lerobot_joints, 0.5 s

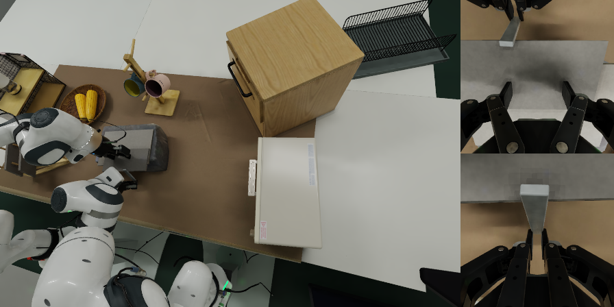R joints 77 -8 -27 -144 -31 146 67, 333 -6 69, 33 3 -94, 16 -99 2, 14. L joints -76 0 34 -120 0 119 130, 424 46 137, 0 -1 -100, -19 98 -1, 71. Camera 255 -583 921, 30 20 -93, 20 -97 -15
{"right_j1.pos": 77.4, "right_j2.pos": -8.4, "right_j3.pos": -26.6, "right_j4.pos": -143.8, "right_j5.pos": -31.2, "right_j6.pos": 146.0, "right_j7.pos": 67.1, "right_grip.pos": 16, "left_j1.pos": -76.2, "left_j2.pos": -0.3, "left_j3.pos": 34.2, "left_j4.pos": -119.7, "left_j5.pos": -0.3, "left_j6.pos": 119.1, "left_j7.pos": 130.4, "left_grip.pos": 81}

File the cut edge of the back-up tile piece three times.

{"right_j1.pos": 75.3, "right_j2.pos": -17.6, "right_j3.pos": -33.1, "right_j4.pos": -149.7, "right_j5.pos": -26.1, "right_j6.pos": 142.3, "right_j7.pos": 53.2, "right_grip.pos": 0, "left_j1.pos": -76.1, "left_j2.pos": 0.4, "left_j3.pos": 34.3, "left_j4.pos": -119.7, "left_j5.pos": -0.3, "left_j6.pos": 119.3, "left_j7.pos": 130.5, "left_grip.pos": 80}
